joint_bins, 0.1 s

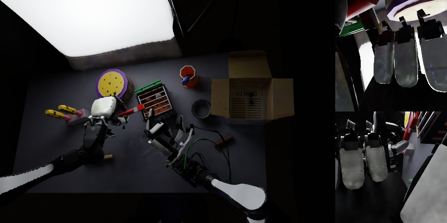R joints -58 -77 61 -3 77 -155, 465 -92 142, 86 18 -47, -12 -83 -55, 88, tips 35 131 69, 39 14 77, 22 73 5, 37 71 -9, 48 71 -25. L joints 19 -73 56 -100 -62 133, 488 85 99, 21 -72 -66, 96 28 0, 17, tips 44 -92 69, 44 -48 71, 22 -72 11, 34 -72 -3, 47 -70 -18. Camera 312 -245 867, 22 19 -96, 0 -98 -20

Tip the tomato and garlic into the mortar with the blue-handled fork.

128 128 128 128 128 128 255 128 128 128 128 128 128 128 128 128 128 128 128 128 128 128 127 128 127 128 128 128 0 128 128 128 128 128 128 128 128 128 128 128 128 128 128 128
